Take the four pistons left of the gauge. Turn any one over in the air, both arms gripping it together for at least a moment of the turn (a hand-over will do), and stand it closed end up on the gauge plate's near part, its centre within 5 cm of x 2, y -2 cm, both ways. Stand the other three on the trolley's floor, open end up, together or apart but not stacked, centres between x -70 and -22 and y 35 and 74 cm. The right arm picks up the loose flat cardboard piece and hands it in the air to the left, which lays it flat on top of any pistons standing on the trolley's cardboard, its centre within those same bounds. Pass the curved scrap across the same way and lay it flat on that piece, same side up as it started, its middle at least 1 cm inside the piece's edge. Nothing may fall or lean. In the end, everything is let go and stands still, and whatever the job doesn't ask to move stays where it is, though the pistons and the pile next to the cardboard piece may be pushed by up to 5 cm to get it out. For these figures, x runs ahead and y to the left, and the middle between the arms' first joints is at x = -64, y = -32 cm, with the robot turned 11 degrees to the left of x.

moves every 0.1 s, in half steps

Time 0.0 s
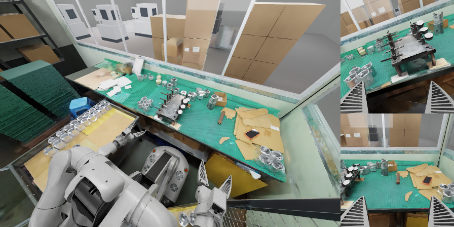C549 R555635282549537579585499447119e492657170 L432689380545536582577530444119e369652229

L502500503501500497500e499504503
L510500515502498492500e496518512
L521500532504494485500e493538529
L531504544503492479500e489554545
L539512556502490474500e488568561
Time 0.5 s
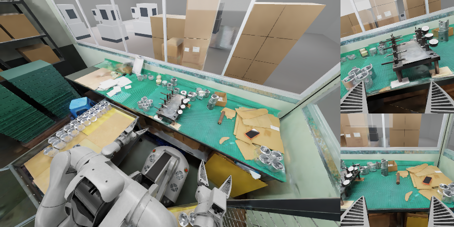C549 R555635282549537579585499447119e492657170 L436690387544530585583522449119e367660236

L542518571503488472500e488578580
L544528581500486471500e490584598
L542538592496484472500e494586614
L540546603493484476500e498582631
L532554613491482482500e502572645
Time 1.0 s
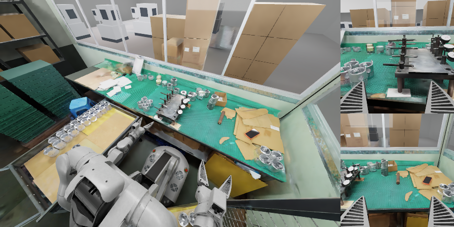C549 R555635282549537579585499447119e492657170 L444701408537524590593498462119e365678261

L520556621489480488500e506560654
L505554626488478493500e510544659
L490548629487476499500e512528660
L472538629488476503500e515512656
L459524626487474506500e515498646
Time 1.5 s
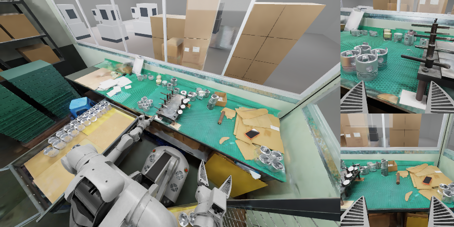C549 R555635282549537579585499447119e492657170 L440717438517535592598491485119e367686297

L445514616488474508500e515486634
L440498605491476508500e511478618
L436492588491476508500e509472600
L444486571493480507500e508474581
L456482553494486506500e505478559
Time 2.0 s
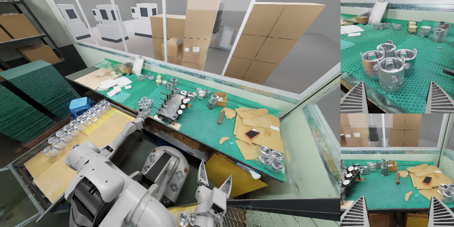C549 R555635282549537579585499447119e492657170 L425718458496544590600497506119e369682321

L475486531498492504500e503486534
L490492514e501494516
hold
hold
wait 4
L499522534500492500487
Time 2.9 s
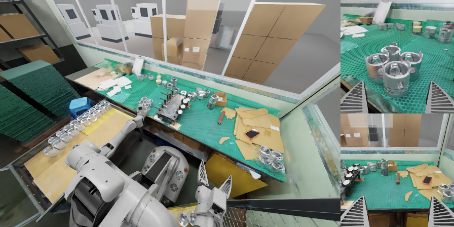C549 R555635282549537579585499447119e492657170 L422718462493545589600499509115e371680326

L496546570500484500487
L496542584502484499491
L496532582502488499500e570494545
L496524563e553494532
L501520545
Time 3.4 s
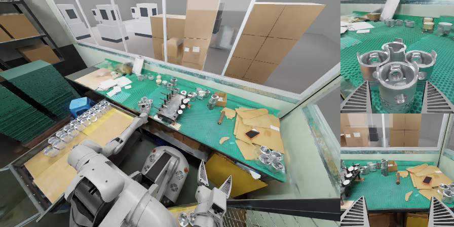C549 R555635282549537579585499447119e492657170 L421729479484545588598499518103e384679336

L498508530
L498502518
L499500510500500500460
L501498504500500500460
L501496502501502502460
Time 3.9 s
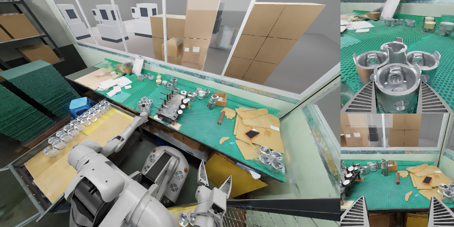C549 R555635282549537579585499447119e492657170 L420730482484545588598499519082e386677339

L501496502500502500460
L501496502500500500460
L501498502502500499460e506506494
hold
hold
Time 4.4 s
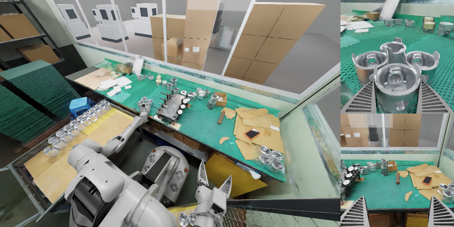C549 R555635282549537579585499447119e492657170 L421730482484545588598498519082e385678337

hold
hold
L505466478506508498490
L511432455509516496490
L515422428512526492490
L519422416512530489490
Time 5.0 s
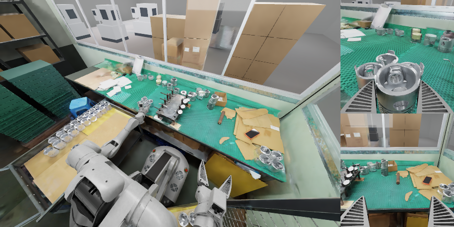C549 R555635282549537579585499447119e492657170 L424715473498538592600492505082e374680328

L529422414511534483490
L541418417509536477490
L553414429506538470490
L565414435503540462490
L572418443498538458490
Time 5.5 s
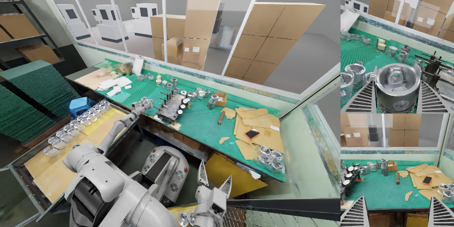C549 R555635282549537579585499447119e492657170 L438691456538526589590466472082e357678312

L576424445493534454490
L580438447485524452490
L581450449477518451490
L586462453469510449490
L584468456462504451490
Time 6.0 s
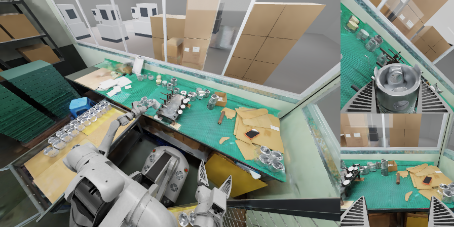C549 R555635282549537579585499447119e492657170 L458679443561521576561427471082e362682309

L589474453458502451490
L592472451457502449490
L592472451456502448490
L590470455457500447490
L579474460462500453490
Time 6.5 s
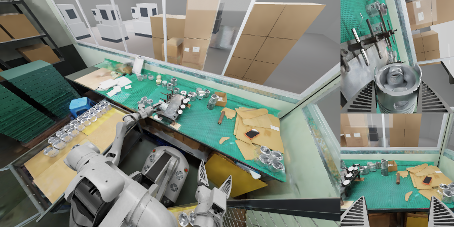C549 R555635282549537579585499447119e492657170 L480675430571521568524403504082e381690306

L569476464466500460490
L548480475477500472490
L536482481486502478490
L519486492494502487490e500500500
L511492495e492498506
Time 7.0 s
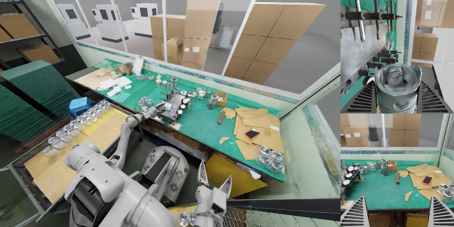C549 R555635282549537579585499447119e492657170 L488673426574518565507402519082e390692303

L503494498
L505496497
L505494497
L505494497
L503496498
hold
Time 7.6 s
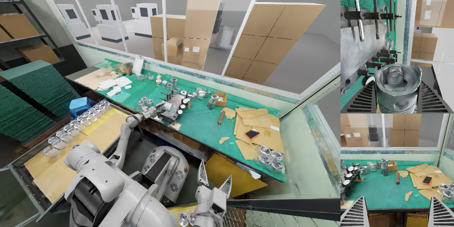C549 R555635282549537579585499447119e492657170 L489672426574517564506402519082e389692303

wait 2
R501498502e501502502
R502492506504498502500e502504503
R499484513509498503500e504510507
R504474517514498503500e508518512
R505464523519496504500e511522517
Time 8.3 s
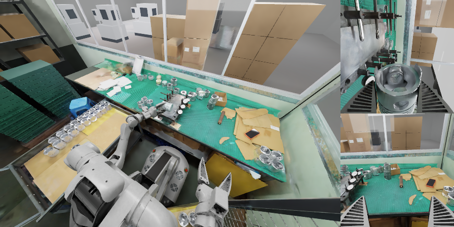C549 R555632285547533582586505449119e494659172 L489672426575517564506402519082e389692303

R511456524522496505500e515526519
R510450527526496507500e517528522
R515444526529496507500e520532527
R518440527533494510500e523534531
R523436528534494511500e525534534
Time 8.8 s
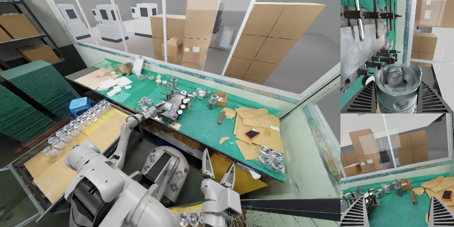C549 R557620293540515590587524457119e498667178 L489672426575517564506402519082e389692303

R526436528536494515500e526534536
R532438527535496517500e525536541
R537442526537496519500e525538546
R537446531536494522500e524538551
R543454532535494525500e524538554
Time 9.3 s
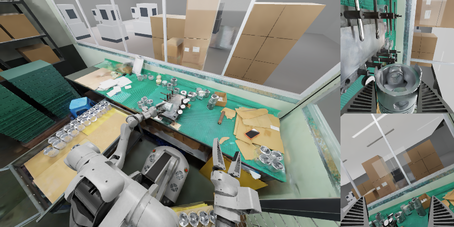C549 R565607301534493594582551474119e504676189 L489672426575517564506402519082e389692303

R546462537535492527500e521536558
R546470541534492530500e518536560
R548482550531492532500e518532563
R546494558527492533500e516530564
R541504569523490535500e516526564
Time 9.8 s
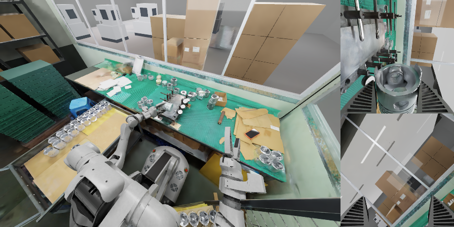C549 R574604315530478593565576498119e508684204 L489672426575517564506402519082e389692303

R532514582522490536500e513524563
R523524593516488535500e510522563
R510534602512486536500e510518563
R496542610507486536500e509516561
R481548616503486534500e505514559
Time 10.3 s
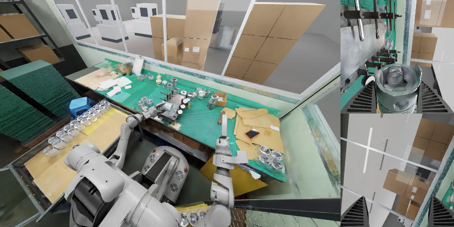C549 R575613342525477594535593513119e509689219 L489672426575517564506402519082e389692303

R467554620499484532500e506510556
R452558623497482531500e505508552
R438562620494482528500e503506548
R426566616492484524500e501506545
R414568610488484522500e500504540
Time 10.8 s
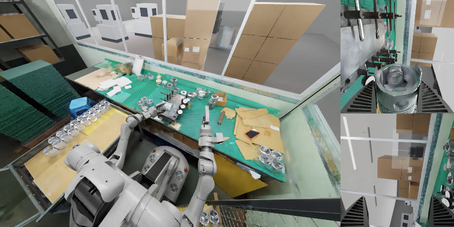C549 R559629370515486598510599512119e509691230 L489672426575517564506402519082e389692303

R406570601486482519500e504502538
R399570591484482515500e504500536
R397572580483484514500e504500531
R398568570483486511500e502500528
R400568559484486508500e502500525
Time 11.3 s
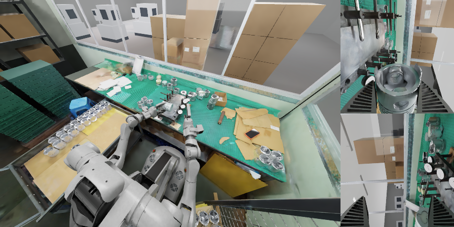C549 R529649394498503600494600497119e509691238 L489672426575517564506402519082e389692303

R407562547484488506500e502500521
R414560537485488503500e504498517
R422556530487490502500e504498514
R431552522487492502500e503498512
R443542516489494502500e502500511
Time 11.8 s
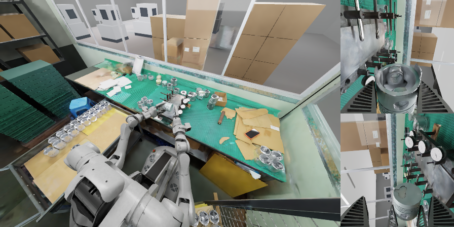C549 R507664402488515598491598484119e509691242 L489672426575517564506402519082e389692303

R457532512493494500500e503500508
R471526507494496499500e502500506
R483516504e502500503
R494508502e502500503
hold
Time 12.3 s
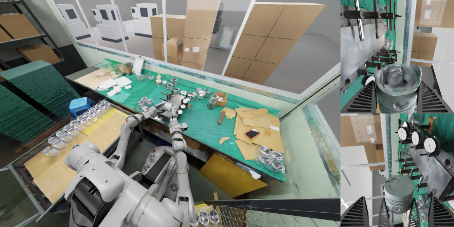C549 R501668403486518597492598481119e509691243 L489672426575517564506402519082e389692303

hold
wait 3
R487508538
R472514574
R473506585
R480500583
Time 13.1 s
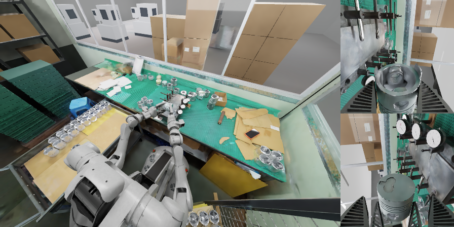C549 R496672416486519597492598480119e507690253 L489672426575517564506402519082e389692303

R488500565
R491498552
R495498532
R497496517
R497498507498500501460
